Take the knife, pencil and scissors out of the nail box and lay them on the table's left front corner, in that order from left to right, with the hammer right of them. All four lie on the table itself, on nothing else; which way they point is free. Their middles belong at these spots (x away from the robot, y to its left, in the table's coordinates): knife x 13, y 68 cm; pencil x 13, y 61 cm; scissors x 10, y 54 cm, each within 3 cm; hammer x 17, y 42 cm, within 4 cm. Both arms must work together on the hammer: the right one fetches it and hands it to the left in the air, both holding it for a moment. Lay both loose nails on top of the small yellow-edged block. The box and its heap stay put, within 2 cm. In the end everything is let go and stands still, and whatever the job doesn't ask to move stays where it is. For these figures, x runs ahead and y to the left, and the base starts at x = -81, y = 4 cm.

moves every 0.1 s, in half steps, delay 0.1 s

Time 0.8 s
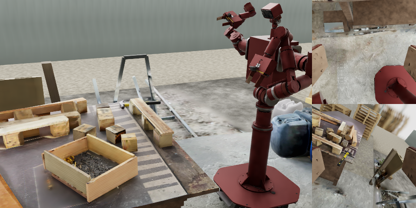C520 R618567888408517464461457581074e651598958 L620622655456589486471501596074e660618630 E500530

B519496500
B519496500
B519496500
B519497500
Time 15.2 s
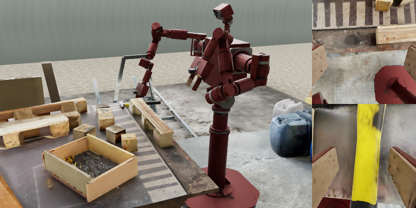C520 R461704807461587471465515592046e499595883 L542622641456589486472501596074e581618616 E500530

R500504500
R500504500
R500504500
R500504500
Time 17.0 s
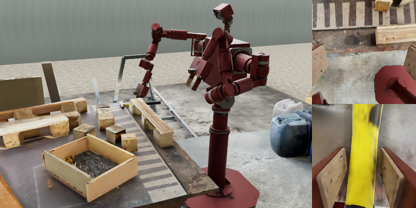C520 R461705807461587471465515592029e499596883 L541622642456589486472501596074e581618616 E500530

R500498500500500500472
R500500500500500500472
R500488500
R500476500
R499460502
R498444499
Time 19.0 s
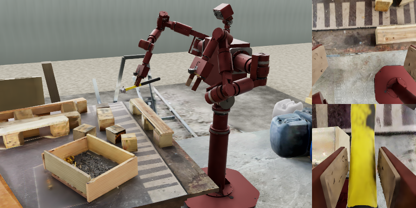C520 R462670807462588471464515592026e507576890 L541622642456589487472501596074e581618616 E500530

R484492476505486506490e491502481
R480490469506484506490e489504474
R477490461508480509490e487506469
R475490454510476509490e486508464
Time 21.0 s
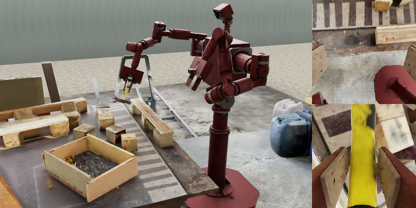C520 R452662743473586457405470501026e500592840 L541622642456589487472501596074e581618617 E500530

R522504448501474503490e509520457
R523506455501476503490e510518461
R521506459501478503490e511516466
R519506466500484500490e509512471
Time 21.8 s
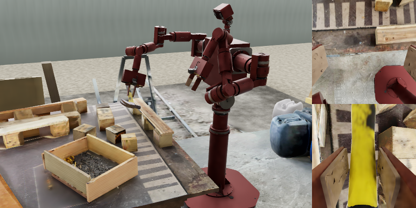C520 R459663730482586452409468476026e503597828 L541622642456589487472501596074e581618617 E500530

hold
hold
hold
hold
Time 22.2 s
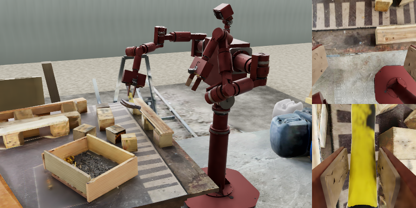C520 R459663730483586452408468476026e503597828 L541622642456589487472501596074e580618617 E500530

L499500502e500500500
L493502510501506498500e497500501
L483504520499514497500e494498505
L476506530499520496500e494498506
L470508541500526494500e491496510
L464512547499530496500e488496511
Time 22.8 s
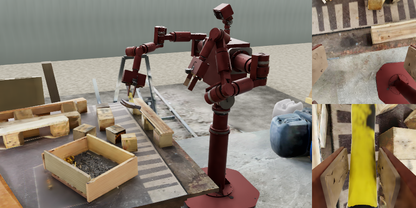C520 R459663730483586452408468476026e503597828 L537623647457590492486502599074e579618618 E500530

L458514554499534496500e488496513
L454516561499538496500e484494516
L449518568499540496500e482494517
L448520572499542496500e481492519
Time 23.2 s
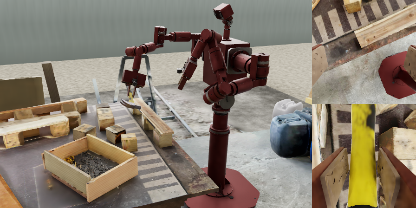C520 R459663730483586452408468476026e503597828 L527627660459591504515503599074e576617621 E500530

L446522573499544497500e481494521
L442524576499544502500e481494521
L441524574501544504500e483494522
L439526573499544504500e482494524
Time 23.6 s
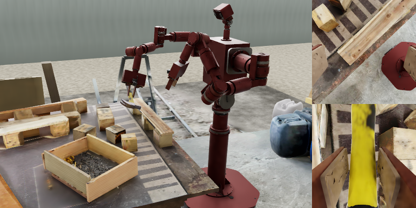C520 R459663730483586452408468476026e503597828 L514632676462591516548504588074e572616625 E500530

L437528573498544506500e479492527
L436528570499542510500e481496526
L436528564498540512500e484496524
L435530559498538514500e483496526
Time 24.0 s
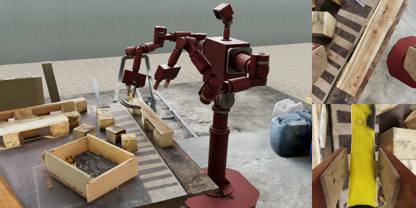C520 R459663730483586452408468476026e503597828 L500638691464589527573509567074e569615631 E500530

L436530555495536517500e484496524
L438528550494534519500e483496526
L440526544495532517500e486496525
L440526538493528517500e486496525
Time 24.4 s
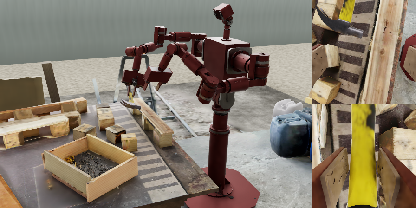C520 R459663730483586452408468476026e503597828 L487645701460585534586523545074e565614636 E500530

L444524533492526518500e486496523
L449522528492524518500e490498520
L454518521493520517500e491498516
L459516517493516517500e493498515
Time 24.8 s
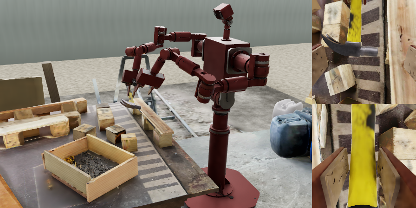C520 R459663730483586452408468476026e503597828 L475649707455582536589537527074e563613640 E500530

L467512513493514515500e494500513
L474510511494512511500e494500511
L481506507496508507500e495498509
L488502505499504504500e498498506
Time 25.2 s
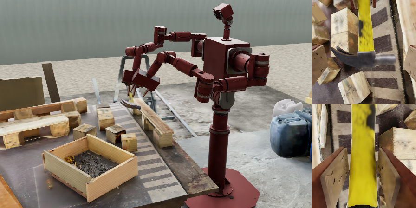C520 R459663730483586452408468476026e503597828 L470651709451579537587546517074e562613643 E500530

L495502503e499500502
hold
hold
hold
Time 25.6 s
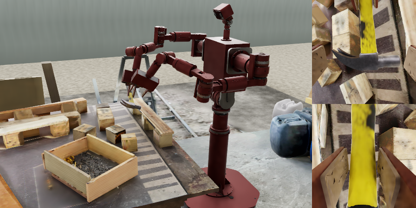C520 R459663730483586452408468476026e503597828 L469651709451579537587546517074e561614645 E500530

hold
L484528516e492512518
L460580546e480534557
L460592552e480540563
L485550529e492522533
L498510508
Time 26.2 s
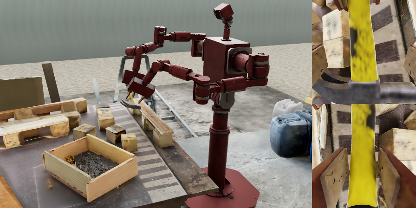C520 R459663729483586452408468476026e503597828 L463666717452579537587546516074e559618652 E500530

hold
hold
hold
L500500500500500500460
L500500500500500500460
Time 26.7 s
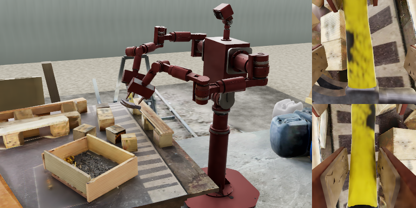C520 R459663729483586452408468476026e503597828 L463666717452579537587546516050e558619653 E500530

L500500500500500500460
L500500500500500500462
L500500500500500500473
L500500500500500500473
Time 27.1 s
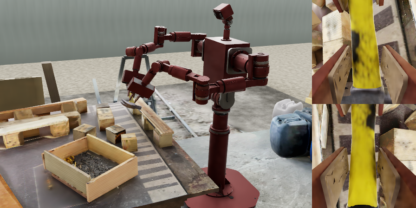C520 R459663729483586452408468475026e503597828 L462665717451579537587547516028e558619653 E500530

L500500500500500500473
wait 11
R500500500500500500520
R500500500499500502520
R500500500499498502511
hold
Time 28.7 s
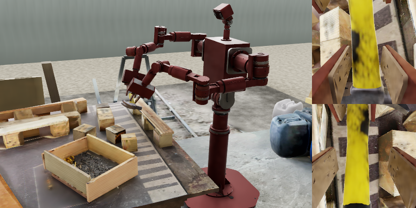C520 R460663728482586451409467476046e503597828 L463666717452579537588546516027e558619653 E500530

hold
hold
R505482510
R509466519
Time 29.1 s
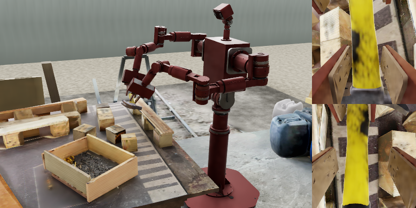C520 R460661729482585451409467475046e503595830 L463666717452579537587546516027e559619653 E500530

R510436535
R515416547
R515404553
R516404555
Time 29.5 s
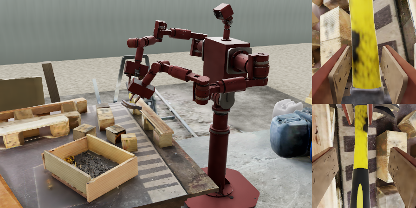C520 R463646737483585451409467475046e502586839 L463666717452579537587546517027e559619653 E500530

R513414550
R511426543
R507458523
R503488505
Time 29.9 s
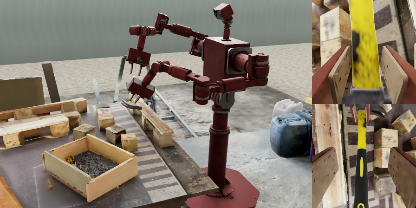C520 R465630746482585451409466476046e502577848 L463666717452579537587546516027e559619653 E500530

hold
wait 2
L503502497500498500490e501502496
L509506484502492494490e506508487
L517512467506486489490e511516478
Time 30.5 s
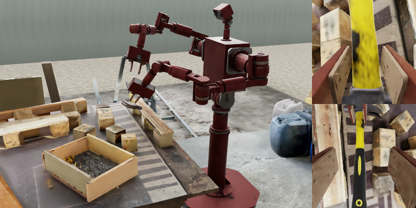C520 R465630747482585451409466476046e503576849 L464666716452580536588544519027e559620651 E500530

L524516451511480487490e518524464
L532520437512472483490e525530453
L540522420512466481490e531534447
L546522407515462479490e540540439
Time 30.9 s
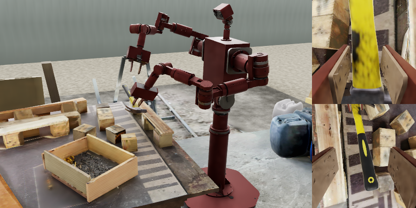C520 R465630747482585451409466476046e503576849 L470670703455582534586531540027e564626643 E500530

L552522395515456479490e547542437
L557522386515452479490e554544435
L562520377512448481490e561542438
L568516368512444483490e568540437
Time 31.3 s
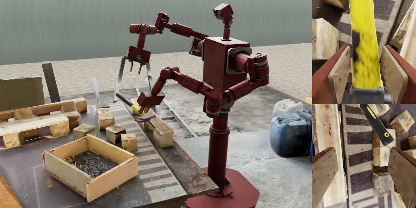C520 R465630747482585451409466476046e503576849 L482674680456586527569512571027e575634630 E500530

L573512366509442484490e571538441
L576508365508440488490e574534446
L579502368505442491490e576530451
L579502376505444491490e572524458
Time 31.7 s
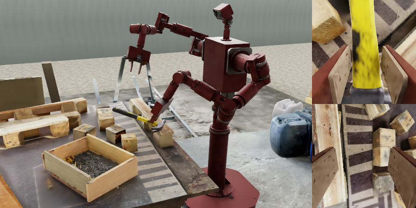C520 R465630747482585451409466476046e503576849 L498675651456589513531502595027e590641618 E500530

L578496384504446495490e569518461
L575494396501450496490e565514468
L568492410501458498490e556510474
L558490428500466500490e546508479
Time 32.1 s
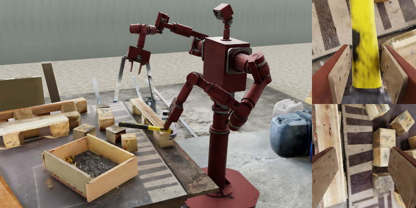C520 R465630747482585451409466476046e503576849 L514673629456590498494500600027e603644611 E500530

L543492449500474500490e534504485
L524496472500486500490e519502493
L510500488e507500498
hold
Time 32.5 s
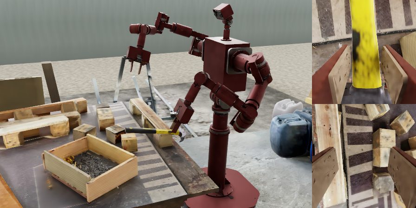C520 R465630746482585451409466476046e503576849 L520672622456590492482500598027e609645609 E500530

hold
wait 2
L496520499e503508503
L492568499e518528510
L492620499500498500490e537548516
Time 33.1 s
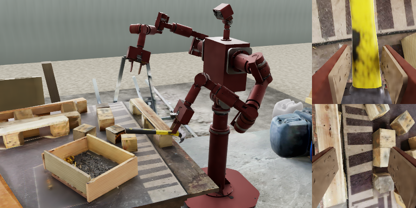C520 R465630746482585451409466476046e503576849 L518677622455589492482500598027e611648610 E500530

L500650500e548556520
L510640501e548550519
L514594502499502497490e533532515
L508540502e513514506
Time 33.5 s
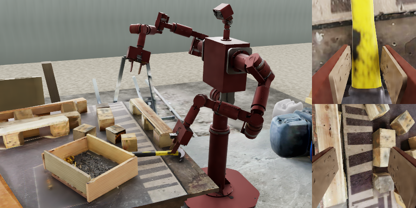C520 R465630746482585451409466476046e503576849 L519702621455589491481500598026e619656613 E500530

L504522508e503508505
L503508503
L504506501
L504506501
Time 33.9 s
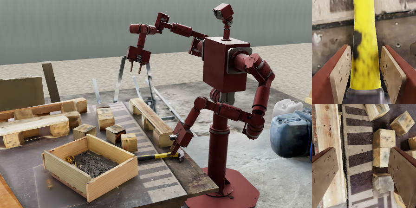C520 R465630746482585451409466476046e503576849 L519702621454588490481501598026e620657613 E500530

L506506502
L506506502
L503506503
L503506503
L506506502
L506508502
L500500500500500500490
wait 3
L502502501
hold
L501502503501500498520
L502502501501500498520
L502502501500500500511
hold
hold
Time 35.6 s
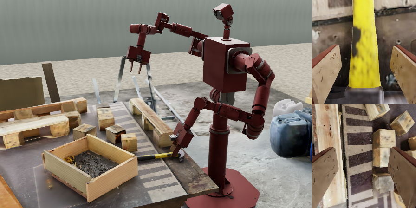C520 R465630746482585451409466476046e503576849 L519703621455589491481501598046e620657613 E500530

hold
L500490500
L500478500
L500454500
L500432500
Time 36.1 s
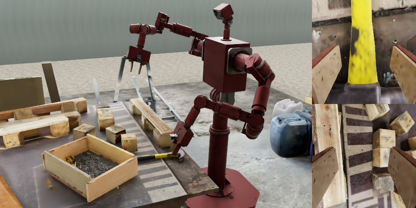C520 R465630746482585451409466476046e503576849 L520699622455589491482501598046e618655612 E500530

L498410499500500500495
L498396499500500500495
L497390501
L497392501
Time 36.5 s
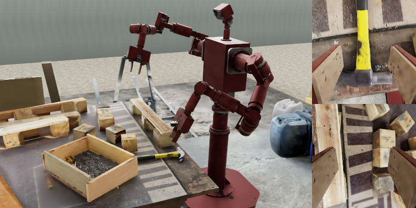C520 R465630746482585451409466476046e502576849 L520678621456589491481501598042e611648610 E500530

L498392499
L498390499
L497390501
L497390501
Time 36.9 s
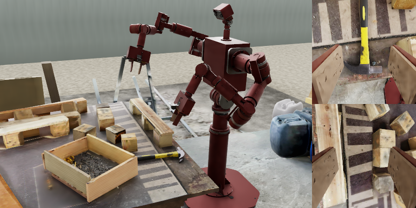C520 R465630746482585451409466476046e503576849 L520655621456589491481501598042e603638608 E500530

L497436501
L497482501
hold
hold
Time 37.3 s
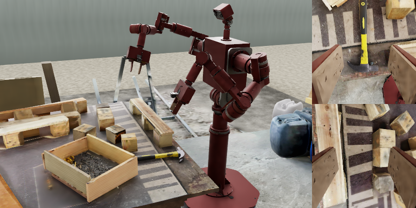C520 R465630746482585451409466476046e503576849 L519646621455589491481501598042e597632608 E500530

hold
B503500494
B505501488
B508501484
B509502481
B510503480
B510503479
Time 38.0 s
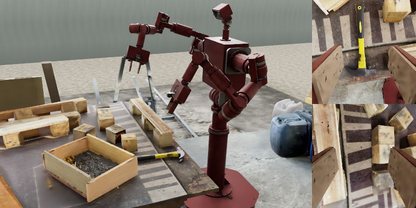C520 R463630750480585451408466479046e503576851 L513646623454589492484501599042e591632608 E500530

B510504479
B509504479
B509504479
B509504479
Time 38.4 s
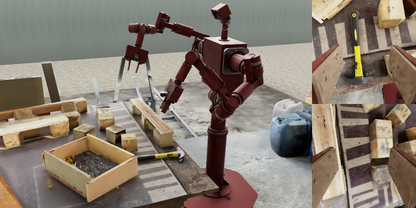C520 R460630754478585452408466482046e504576854 L505646626454589494488501599042e583632607 E500530

B510504479
B510504479
B510504479
B509504479
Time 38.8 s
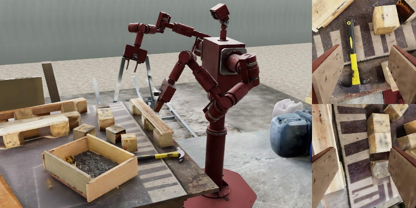C520 R457630759476585453407466486046e506576857 L497646629454589496492501600042e574632607 E500530

B509504479
B509504479
B509504479
B510504479
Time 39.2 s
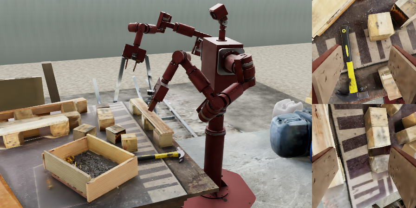C520 R455630764474585454406466490046e507576859 L489646632454589498496501600042e565632607 E500530

B510504479
B510504479
B510504479
B509504479
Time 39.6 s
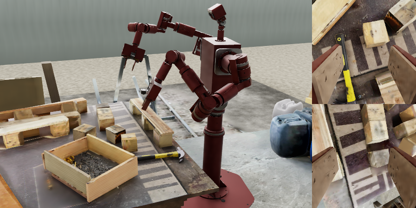C520 R453630768473585455406466494046e509576862 L481646635454589500500501600042e557632607 E500530

B509504479
B509504479
B509504479
B509504479
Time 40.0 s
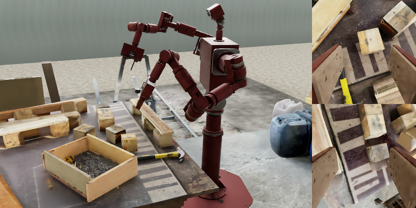C520 R451630773471585456406466497046e511576864 L474646639454589502504501600042e548632608 E500530

B509504479
B509504479
B510504479
B510504479
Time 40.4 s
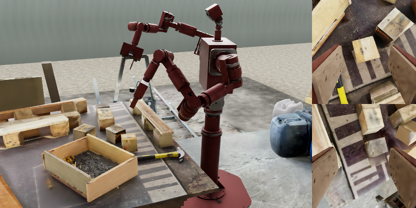C520 R449630778469585457406466501046e512576867 L467646643454589503508501600042e539632609 E500530

B510504479
B509504479
B509504479
B509504479
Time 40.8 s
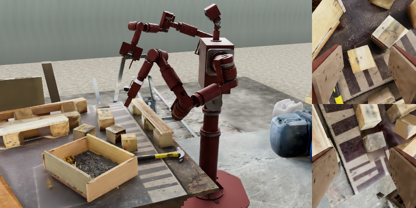C520 R447630783467585459406466505046e514576869 L459646648454589505512501599042e531632611 E500530

B509504479
B509504479
B509504479
B509504479
